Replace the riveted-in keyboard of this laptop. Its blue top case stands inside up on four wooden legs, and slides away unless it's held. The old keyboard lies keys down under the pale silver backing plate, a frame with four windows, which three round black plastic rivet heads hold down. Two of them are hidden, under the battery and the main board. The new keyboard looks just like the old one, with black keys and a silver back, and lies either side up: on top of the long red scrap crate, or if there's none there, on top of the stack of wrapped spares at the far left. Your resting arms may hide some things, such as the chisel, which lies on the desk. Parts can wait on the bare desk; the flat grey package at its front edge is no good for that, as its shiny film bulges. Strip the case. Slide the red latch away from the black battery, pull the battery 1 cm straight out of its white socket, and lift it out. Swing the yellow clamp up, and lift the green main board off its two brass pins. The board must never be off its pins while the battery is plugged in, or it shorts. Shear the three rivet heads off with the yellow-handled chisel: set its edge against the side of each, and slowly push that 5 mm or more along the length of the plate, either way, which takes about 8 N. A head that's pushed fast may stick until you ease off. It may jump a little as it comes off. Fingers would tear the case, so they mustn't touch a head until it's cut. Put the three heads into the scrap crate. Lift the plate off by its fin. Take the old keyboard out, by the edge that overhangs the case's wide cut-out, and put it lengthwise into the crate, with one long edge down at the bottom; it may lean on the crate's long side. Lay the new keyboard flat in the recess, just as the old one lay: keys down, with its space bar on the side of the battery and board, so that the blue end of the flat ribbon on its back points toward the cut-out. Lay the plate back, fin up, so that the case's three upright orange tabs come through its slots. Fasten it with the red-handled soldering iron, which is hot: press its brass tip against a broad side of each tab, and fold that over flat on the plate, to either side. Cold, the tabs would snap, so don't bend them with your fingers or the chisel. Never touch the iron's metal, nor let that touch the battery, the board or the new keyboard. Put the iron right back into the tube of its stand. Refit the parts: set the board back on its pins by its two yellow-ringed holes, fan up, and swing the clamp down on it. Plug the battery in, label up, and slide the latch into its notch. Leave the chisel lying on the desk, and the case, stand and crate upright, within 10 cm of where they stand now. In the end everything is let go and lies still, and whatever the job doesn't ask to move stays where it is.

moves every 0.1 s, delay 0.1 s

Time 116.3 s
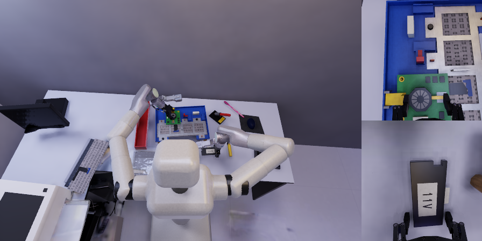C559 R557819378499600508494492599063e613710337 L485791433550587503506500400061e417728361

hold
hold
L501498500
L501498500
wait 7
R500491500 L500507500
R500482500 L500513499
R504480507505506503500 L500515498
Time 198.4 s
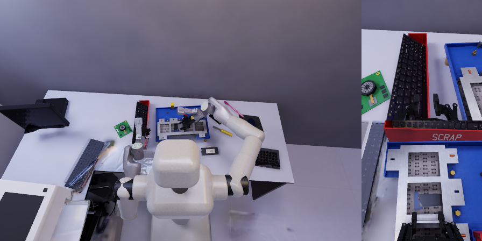C559 R497796414436577496494499600038e588725357 L435790408495553585600500506025e428785280

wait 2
R500502500
R500505500
R500507500
R500508500
R500507500
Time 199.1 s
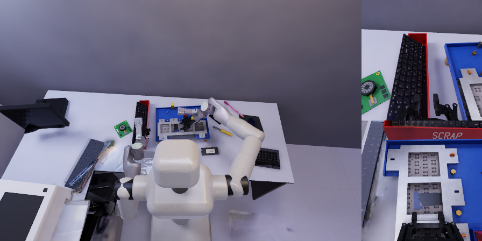C559 R497798414436577496494500600038e588725357 L435790408495553585600500506025e428785280

R500506500
R500504500500500500514
R500502500500500500513
R499501501500500500511
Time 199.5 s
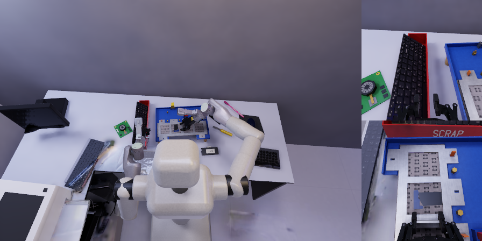C559 R497799414436577496494500600047e587726357 L435790408495553585600500506025e428785280

hold
hold
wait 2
R500494499 L510502502499500500500
R500487499 L521505504
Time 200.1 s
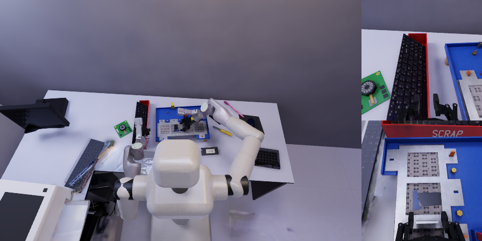C559 R497799414436577496494500600049e587725357 L435790408494553585600501506025e430785281

R501482501 L536508506498500499500
R501480503 L543510507
R515483509499504497500 L539507507498501499500e510503515
R528485516497509494500 L530506505e501502514
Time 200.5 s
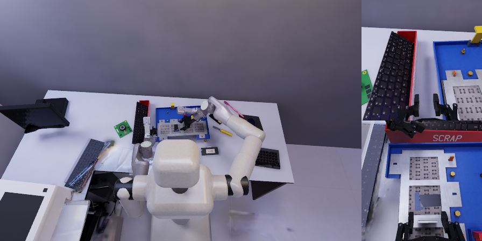C559 R498793414437578496495502600049e589722357 L450794410495556583600499507025e436786284

R546485526497515490500 L513501504
R557485530496517487500 L506501501
R564486530496519487500
R565488529497519487500e510488495 Le488500505
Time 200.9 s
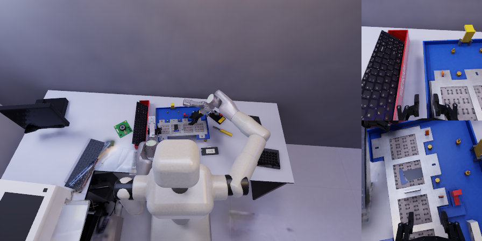C559 R519789424450587503518507598049e592717356 L453794411495555583600500506025e435786287

R566493525497519488500 Le484499506
R564495523498519490500
R567499520498519489494
R568501518498520489494
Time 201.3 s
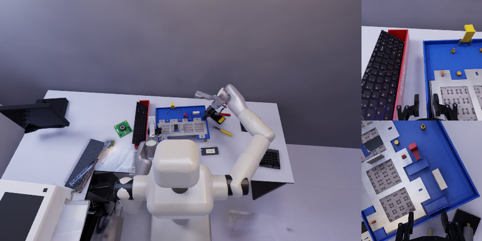C559 R544788432467594510544506590048e595713354 L453794411495556583600500506025e431786288

R568504514498520490494 Le490499505
R569506512498520490500 Le487499506
R557507508499516492500
R542506506500512495500
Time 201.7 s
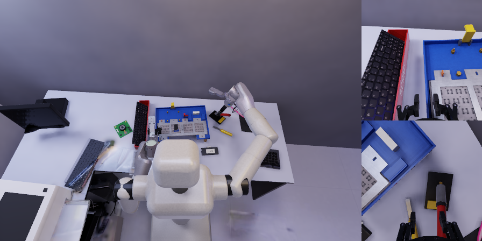C559 R569791437483598514566501575042e597712353 L453794411495556583600500506025e429786289

R521504502500507498500
R509502500499503499500
hold
hold
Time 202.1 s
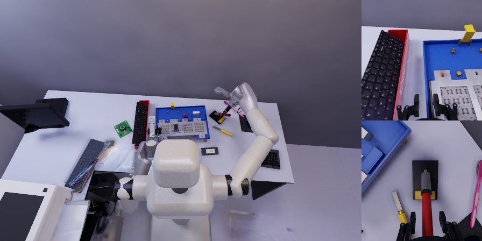C559 R575792438485598514570501571042e598713352 L453794411495556583600500506025e428786289

hold
hold
hold
hold
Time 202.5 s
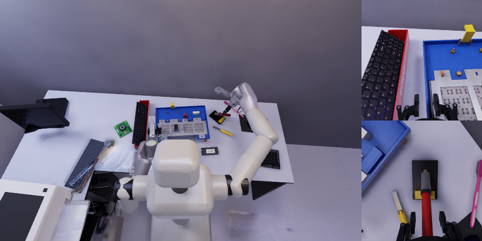C559 R575792438485598514570500571042e597713353 L453794411495556583600500506025e428786289

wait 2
R499507501 L501508499499500500493
R497515502 L503515498499500500493
R496521501500501500492 L503518498499500500495
R495521501500501500492 L501516498
R496519501499501500494 L499510499500500500481e491498499
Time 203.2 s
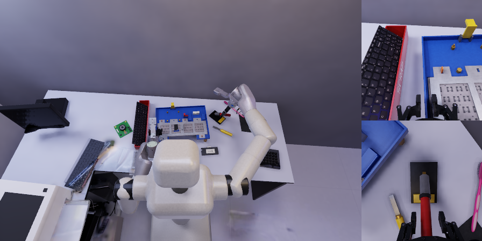C559 R574797439486598515570499571036e596715354 L454800411495556583600500506019e427785288

R496516501 L499505499500500500481e492499501
R498510500500500501465 L500501500500500501490
R499505499500500501465
R500502499500500500477
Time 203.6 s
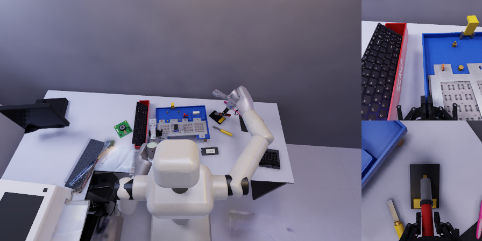C559 R573801440486598515570500571019e594717355 L454801411495556583600500506004e425785288

R500502499500501500482
R502500497500501500482
R504498495499500500482
R508492491
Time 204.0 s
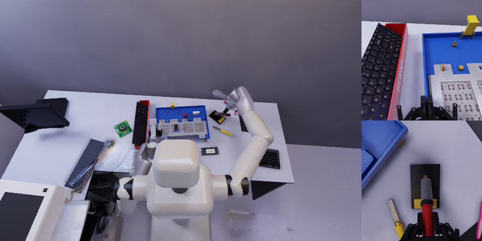C559 R573801439486598515570500571019e596717354 L454801411495556583600500506004e426785288

R512487489
R514485488
R515484488
R518480484 Le494499502
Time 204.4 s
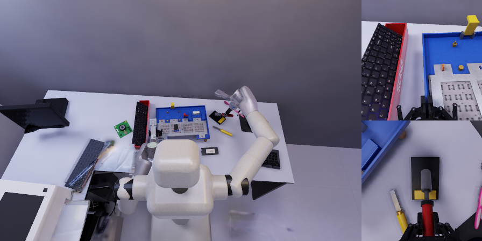C559 R577795435486598514570500571019e601714350 L454801411495556583600500506004e425785288

R521476481 Le493499502
R515484488
R506493496
hold
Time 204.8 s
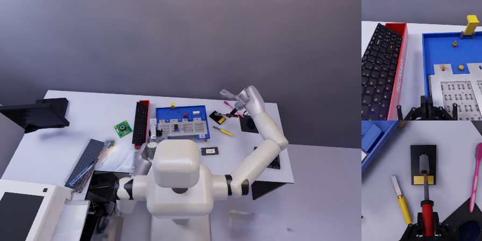C559 R582789430486598514570500571019e606711345 L454801411494556583600500506004e424785288

hold
hold
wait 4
R487494500501498501490
R474487499501495502490
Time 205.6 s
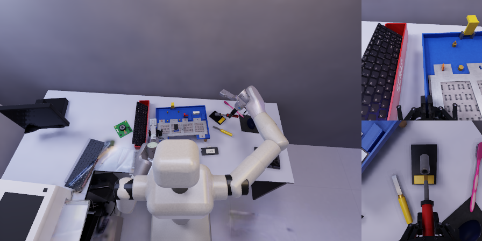C559 R581789430486598514570500571019e606710345 L454801411495556583600500506004e424785289

R455480499501491503490
R445477499502489503490
R437478498502487504490
R437480498502487504490
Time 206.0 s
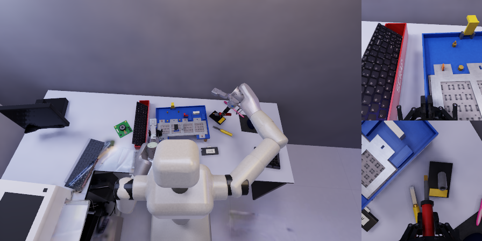C559 R562781429480597514560501580019e603708347 L454801411495556583600500506004e424785289

R437485497502487503490
R436487497502487503490
R435492497501487503490
R435495497501487504490
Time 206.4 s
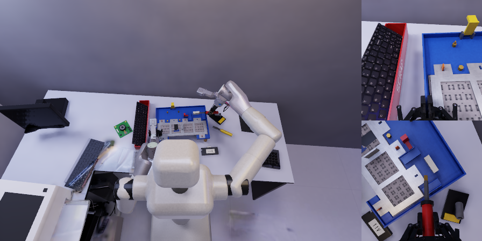C559 R538776428474596512546501589019e596708353 L454801411495556583600500506004e424785289

R434500497502487504490
R435504496502488504490
R435510495501487503490
R436512495500487503490
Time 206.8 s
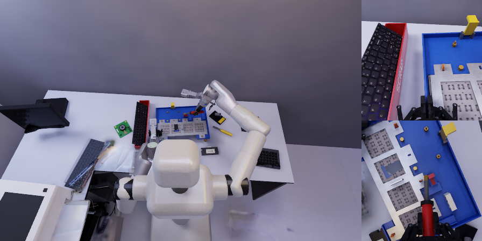C559 R513776427467594510530501595019e585709360 L454801411495556583600500506004e424785289

R437516495501487503490
R438520495501488503490
R450519495500490502490
R462516495500493502490
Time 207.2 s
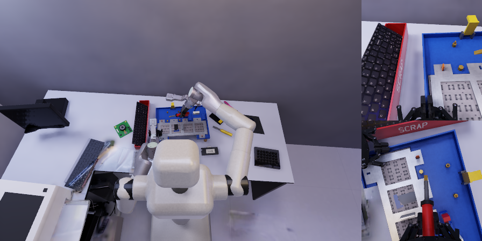C559 R491782426462592506514500599019e572713365 L454801411495556583600500506004e424785289

R479516497500496501490
R490519498
R497513499
R499507499
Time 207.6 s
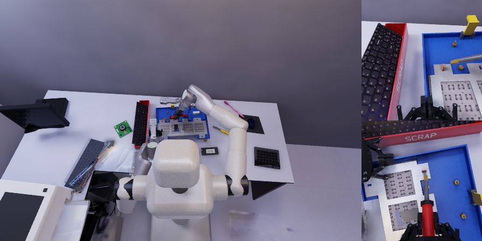C559 R486787425461592504511500599019e566716367 L454801411495556583600500506004e424785289

R498502499
R499502499
R499502499
R499502499
R499502499
R499502499
R499502499
hold
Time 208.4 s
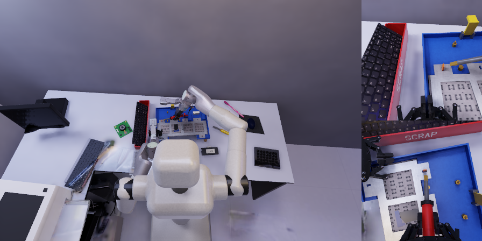C559 R485788425461592504511500599019e566716367 L454801411495556583600500506004e424785289

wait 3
R497503500
R494506500500500502490
R492505499
R493502498
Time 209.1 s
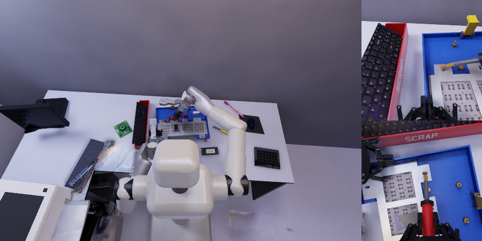C559 R484790425460592504511500599019e565717367 L454801411495556583600500506004e424785289

R492499499
R492500499
R491501499
R491502498
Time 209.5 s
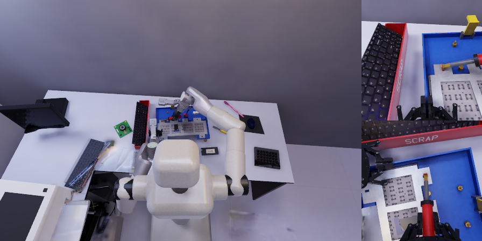C559 R482790425460592505511500599019e563718367 L454801411495556583600500506004e424785289

R494504498
R496505498
R499507498
R500508498
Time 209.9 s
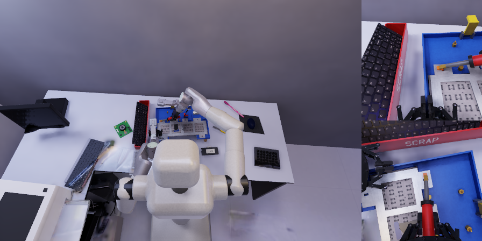C559 R480791425459591505511500599019e562719367 L454801411495556583600500506004e424785289

R501506498
R501505498
R501503498
R501503499
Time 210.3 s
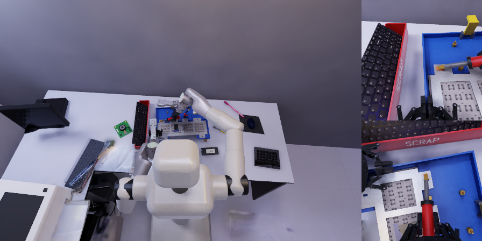C559 R480792425459591505511500599019e562719367 L454801411495556583600500506004e424785289

R503496499
R504490499
R508481499
R510474502
R519475503501500499490
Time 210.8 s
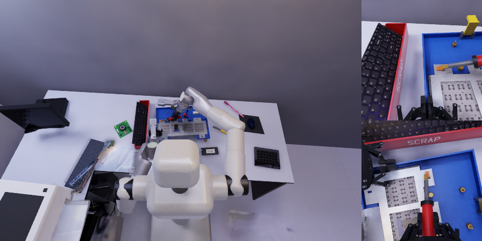C559 R482787424460591504510501599019e565717367 L454801411495556583600500506004e424785289

R527480504501500498490
R541483505500501497490
R550483506500501496490
R556486507500501495490
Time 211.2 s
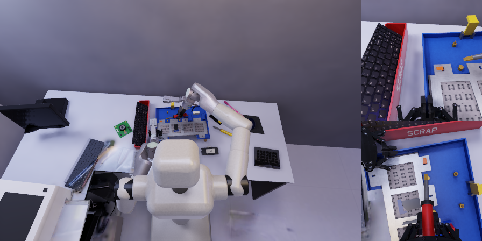C559 R496781425463593503510501600019e573712365 L454801411495556583600500506004e424785289

R556491507500501496490
R556498506500501496490
R557503506500501496490
R545505504500501496490
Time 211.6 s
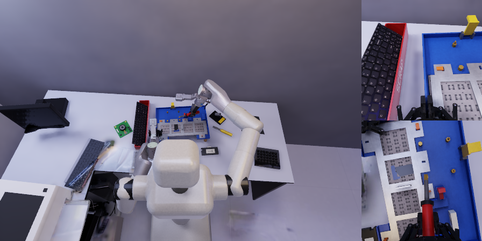C559 R518780427469595502510501600019e582708362 L454801411495556583600500506004e424785289

R534506503
R515509501
R504514501
R499511499
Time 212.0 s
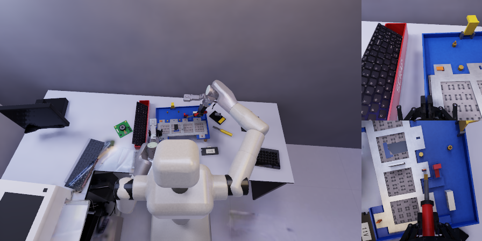C559 R526784428471596503511500599019e586708360 L454801411495556583600500506004e424785289

R499505499e498497501
Re499495500
R500498501
R500497501
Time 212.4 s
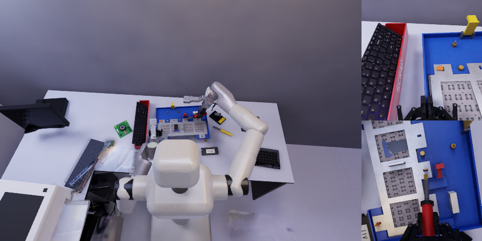C559 R525786428471596503511501599019e586708360 L454801411495556583600500506004e424785289

R500498501
R500498501
R500498501
R500498501
R500498501
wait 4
R497503500500500498490
R493507499500500496490
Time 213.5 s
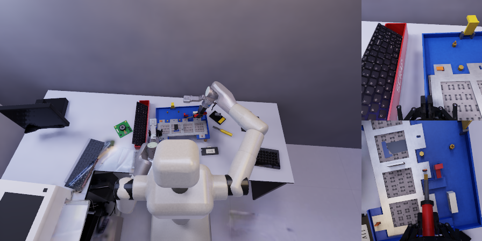C559 R525786428472596503511500599019e585708360 L454801411495556583600500506004e424785289

R491506499500500497490
R492503499
R493502499
R492502499
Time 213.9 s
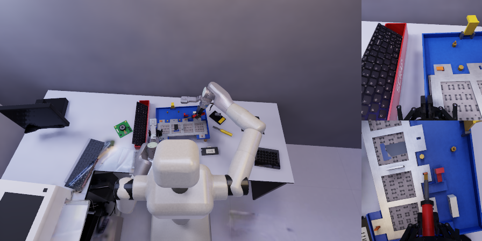C559 R523787428474597503511499599019e583708362 L454801411495556583600500506004e424785289

R491503498e493496503
R492504498e493496503
R496505499
R498507499
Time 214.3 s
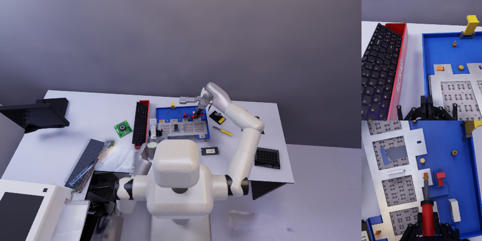C559 R520788428474597503511500599019e581707362 L454801411495556583600500506004e424785289

R499508499
R501510498
R501508498
R501506498
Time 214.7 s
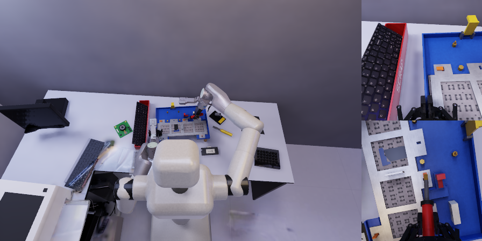C559 R520789428474596504511499599019e581708362 L454801411495556583600500506004e424785289

R501505498
R501505498
R502497498
R504490498
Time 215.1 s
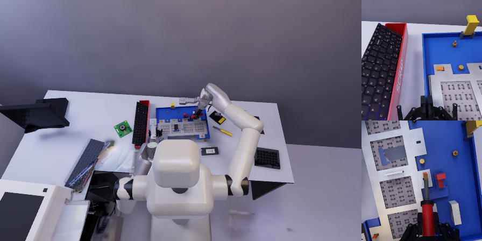C559 R520790428474596503511500599019e581707362 L454801411495556583600500506004e424785289

R507481499
R510473503
R521475500502500499490
R532480497503499498490
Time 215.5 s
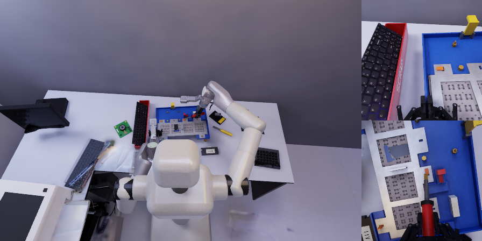C559 R524783427475597503510500599019e586704360 L454801411495556583600500506004e424785289

R547483487503499498490
R556483480503500499490e544481468
R557489469502501501490e549486459
R552494462501501503490
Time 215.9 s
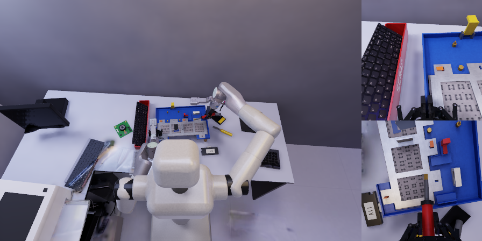C559 R544779419476597505509497600019e600700349 L454801411495556583600500506004e424785289

R540504452500501506490
R531511447499501509490
R517514454499501509490
R508513464499502508490
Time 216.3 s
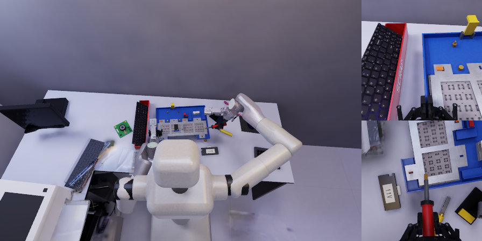C559 R556782400467594505510499599019e615701333 L454801411495556583600500506004e424785289

R499514480499501505490
R498516493
R497510498
R498503499
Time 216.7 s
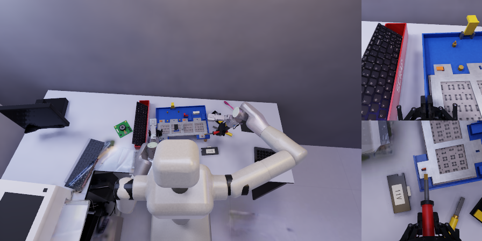C559 R556788395463593504511500599019e618704327 L454801411495556583600500506004e424785289

hold
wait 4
R496503500
R493508500500500499490
R492507499
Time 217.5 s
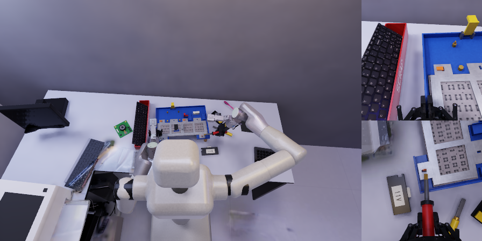C559 R555789396463593505511499599019e618704328 L454801411495556583600500506004e424785289

R492503498
R492501498
R492501498
R492502498
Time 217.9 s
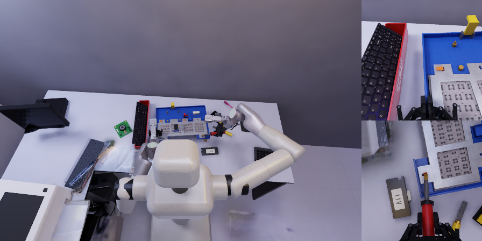C559 R552790395464593505511500599019e617704329 L454801411495556583600500506004e424785289

R493503498
R495505498
R497507498
R499507498
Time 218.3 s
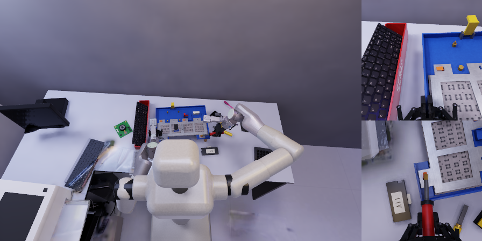C559 R550791395464593505511499599019e616705330 L454801411495556583600500506004e424785289

R501507498
R501505498
R501504498
R501504498
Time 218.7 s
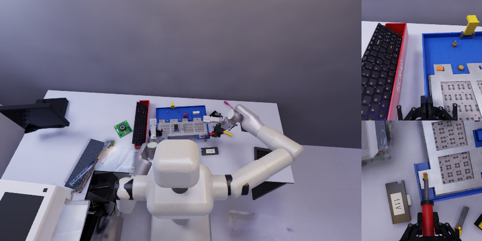C559 R550792396463593505511499599019e616705330 L454801411495556583600500506004e424785289

R501504498
R503498498
R505491498
R508482499
R510476502
R516479512500506498490
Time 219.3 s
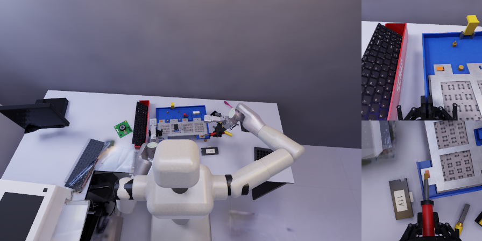C559 R552787394464593503510501599019e617704329 L454801411495556583600500506004e424785289

R522484521500512496490
R531487531499518495490
R536488537498521494490
R539493541498523494490
